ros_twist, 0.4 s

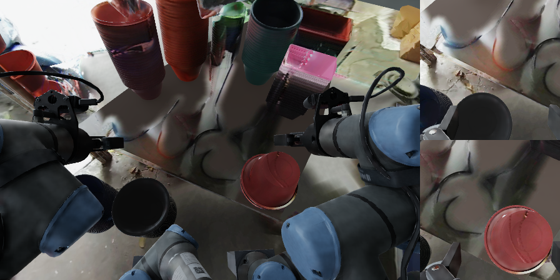R 368 -262 606, 46 1 -89, 1 -100 0, 88. L 367 268 617, 48 3 -88, 3 -100 -2, 88. Camera 126 -4 1070, 47 -4 -88, -4 -100 2

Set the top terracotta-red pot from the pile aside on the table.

right_twist: {linear: {x: -0.007, y: -0.029, z: -0.024}, angular: {x: -0.02, y: 0.00, z: 0.09}}
right_gripper: {position: 0.046}
left_twist: {linear: {x: 0.016, y: -0.063, z: -0.025}, angular: {x: 0.02, y: -0.02, z: -0.21}}
left_gripper: {position: 0.046}
